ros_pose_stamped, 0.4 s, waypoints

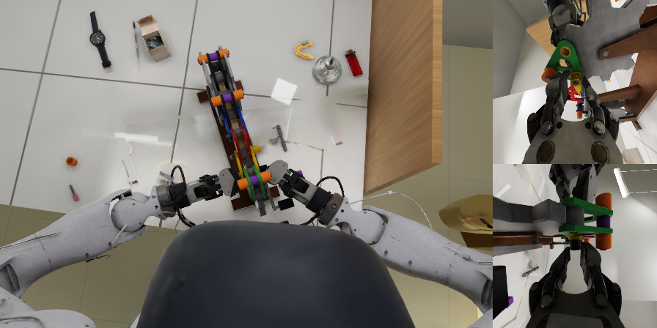R 355 -21 161, 44 90 -2, 2 1 100, 18. L 328 58 160, 41 -91 0, 29 13 -95, 20. Camera 177 14 1030, 21 2 -98, 11 -99 0
right_pose: {position: {x: 0.3553, y: -0.0206, z: 0.1609}, orientation: {x: 0.167, y: 0.694, z: 0.683, w: 0.154}}
right_gripper: {position: 0.0182}
left_pose: {position: {x: 0.3284, y: 0.0579, z: 0.1598}, orientation: {x: -0.037, y: 0.706, z: -0.658, w: 0.258}}
left_gripper: {position: 0.0198}

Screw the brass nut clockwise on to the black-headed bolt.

right_pose: {position: {x: 0.3557, y: -0.0210, z: 0.1614}, orientation: {x: 0.173, y: 0.695, z: 0.681, w: 0.152}}
right_gripper: {position: 0.0000}
left_pose: {position: {x: 0.3279, y: 0.0581, z: 0.1595}, orientation: {x: -0.037, y: 0.706, z: -0.658, w: 0.260}}
left_gripper: {position: 0.0348}
